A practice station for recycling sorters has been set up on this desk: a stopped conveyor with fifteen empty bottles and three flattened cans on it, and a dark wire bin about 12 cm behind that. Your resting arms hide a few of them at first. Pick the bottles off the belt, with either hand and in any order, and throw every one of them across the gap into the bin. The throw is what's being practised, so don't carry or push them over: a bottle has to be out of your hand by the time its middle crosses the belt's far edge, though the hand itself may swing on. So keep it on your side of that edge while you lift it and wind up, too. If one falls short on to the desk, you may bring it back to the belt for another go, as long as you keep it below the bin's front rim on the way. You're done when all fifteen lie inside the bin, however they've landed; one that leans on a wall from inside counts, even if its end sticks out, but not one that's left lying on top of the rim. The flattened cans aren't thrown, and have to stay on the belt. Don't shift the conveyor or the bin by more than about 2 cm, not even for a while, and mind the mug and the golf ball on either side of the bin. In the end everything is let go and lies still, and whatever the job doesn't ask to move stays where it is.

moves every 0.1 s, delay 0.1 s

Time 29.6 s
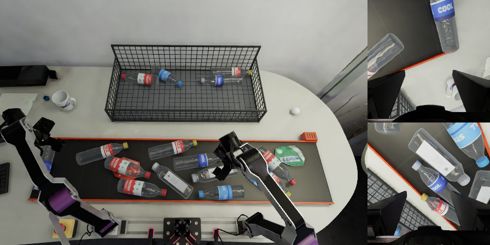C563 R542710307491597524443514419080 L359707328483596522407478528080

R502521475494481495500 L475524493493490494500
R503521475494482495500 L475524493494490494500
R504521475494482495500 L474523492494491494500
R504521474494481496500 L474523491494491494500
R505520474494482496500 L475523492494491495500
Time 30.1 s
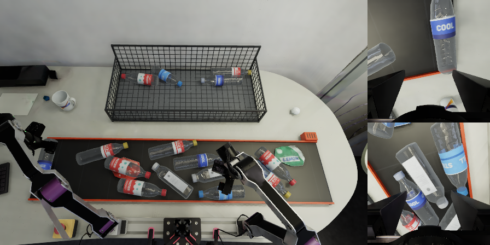C563 R544720296494599512473510404080 L348718325491599511402489515080

R505518476494484496500 L477521493494492495500
R503512483496489498500 L484515495495494496500
R502510485496490499500 L485512496496495497500
R503509486497490499500 L487511496497496498500
R503509487497491498500 L487510496497496498500
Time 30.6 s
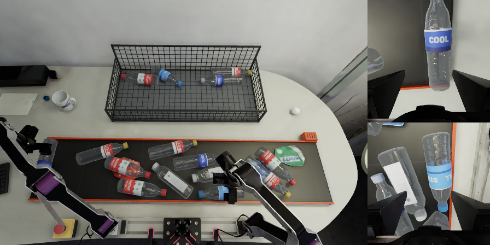C563 R546727289497600505494505400080 L340725323496600504400496506080

R502507489497493499500 L490509496497496498500
R501506491498494499500 L492507497498497499500
R500503493499497500500 L495504497
R500502495499497500500 L495504497498498499500
R500502495499497500500 L494504497498498499500
